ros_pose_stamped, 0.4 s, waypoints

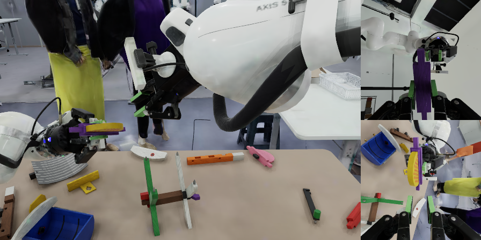R 416 74 354, 34 71 -62, 66 30 69, 27. L 437 173 288, -41 -82 39, 54 13 83, 26. Camera -90 -28 567, 90 3 -44, 3 -100 -2
right_pose: {position: {x: 0.4157, y: 0.0736, z: 0.3545}, orientation: {x: -0.403, y: -0.805, z: -0.435, w: 0.008}}
right_gripper: {position: 0.0268}
left_pose: {position: {x: 0.4365, y: 0.1726, z: 0.2875}, orientation: {x: 0.551, y: -0.007, z: -0.362, w: 0.752}}
left_gripper: {position: 0.0260}

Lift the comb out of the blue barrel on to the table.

right_pose: {position: {x: 0.4131, y: 0.0936, z: 0.3545}, orientation: {x: -0.386, y: -0.799, z: -0.461, w: 0.007}}
right_gripper: {position: 0.0267}
left_pose: {position: {x: 0.4427, y: 0.1688, z: 0.2955}, orientation: {x: 0.506, y: 0.000, z: -0.371, w: 0.779}}
left_gripper: {position: 0.0000}
